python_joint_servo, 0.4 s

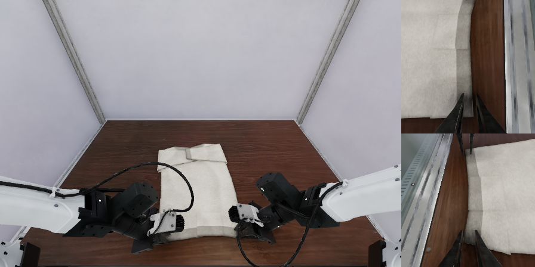R joints 51 90 26 9 -31 -30, 125 -110 18, -10 70 -71, 100 5 -8, 21. L joints -62 87 30 -2 14 21, 111 108 18, 3 -55 -83, -100 -5 0, 20. Camera -79 6 575, 77 0 -63, 0 -100 0
right.servo_j([0.890, 1.574, 0.456, 0.149, -0.545, -0.529])
right.gripper.move(0.021)
left.servo_j([-1.084, 1.518, 0.519, -0.031, 0.240, 0.366])
left.gripper.move(0.020)

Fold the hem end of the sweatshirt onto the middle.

right.servo_j([0.897, 1.585, 0.453, 0.151, -0.532, -0.516])
right.gripper.move(0.008)
left.servo_j([-1.086, 1.530, 0.522, -0.027, 0.235, 0.359])
left.gripper.move(0.008)
